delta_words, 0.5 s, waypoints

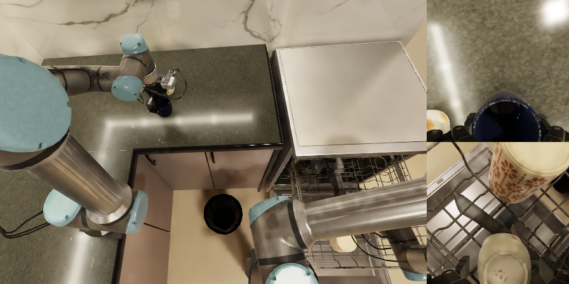R 584 1098 117, -18 98 -2, -71 -12 70, 88. L -267 750 552, 0 100 0, -25 0 -97, 76. Camera 1662, -6 89 44, 100 7 0

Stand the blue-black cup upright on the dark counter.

R down 1 tipaway 0 close 40 L right 0 tipaway 0 open 11
